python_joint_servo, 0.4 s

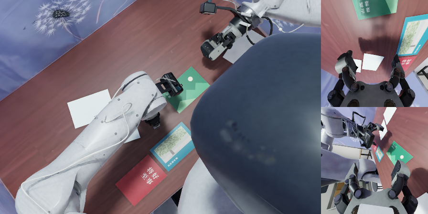R joints -64 -24 44 -83 42 -41 67, 316 -216 148, 0 97 -26, 34 -24 -91, 102. L joints 12 -75 12 -91 27 -17 -71, 321 18 59, 0 0 -100, -99 13 0, 102. Camera 171 98 1064, 13 -12 -98, -67 -74 0
right.servo_j([-1.118, -0.420, 0.771, -1.443, 0.726, -0.721, 1.161])
right.gripper.move(0.102)
left.servo_j([0.217, -1.302, 0.202, -1.587, 0.477, -0.295, -1.242])
left.gripper.move(0.102)

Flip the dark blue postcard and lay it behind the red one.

left.servo_j([0.192, -1.187, 0.230, -1.649, 0.524, -0.407, -1.185])
left.gripper.move(0.103)
